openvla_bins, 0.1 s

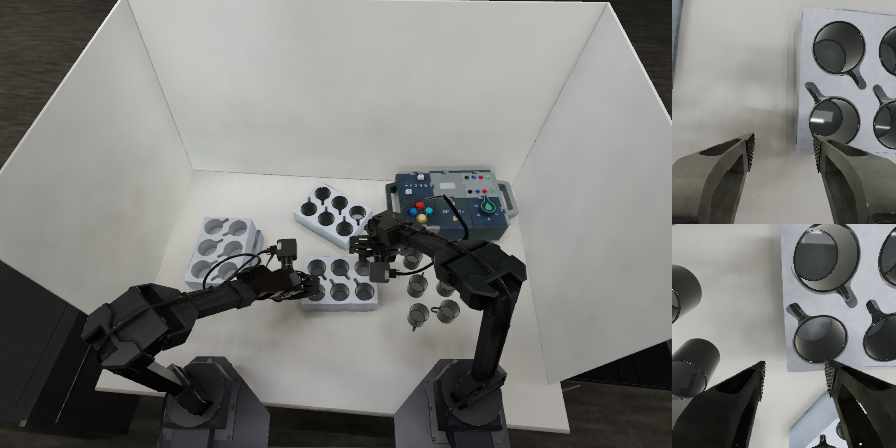R 108 99 1023, 0 51 86, -100 -4 2, 44. L -110 175 976, 2 24 97, 100 -4 -1, 46. Camera 1030, -2 -53 -85

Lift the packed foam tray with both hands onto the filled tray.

128 128 128 128 128 128 165 130 129 130 129 128 129 174
